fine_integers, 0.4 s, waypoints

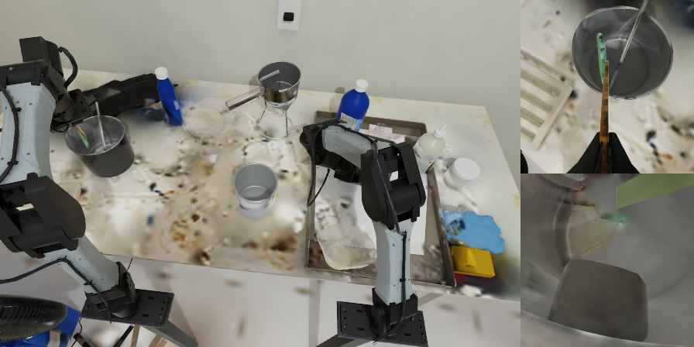R 391 -299 150, 19 -84 -51, 75 -21 63, 45. L 360 470 310, 39 32 -87, 60 -80 -3, 5. Camera -146 -8 888, 56 2 -83, 6 -100 2
39141,-29905,15021,18706,9966,-3137,4463,35964,47012,30966,-27231,-8953,-7151,453

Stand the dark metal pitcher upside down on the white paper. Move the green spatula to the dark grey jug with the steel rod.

40966,-28937,16382,19138,12433,789,4618,37671,47721,21630,-27330,-8482,-8041,0
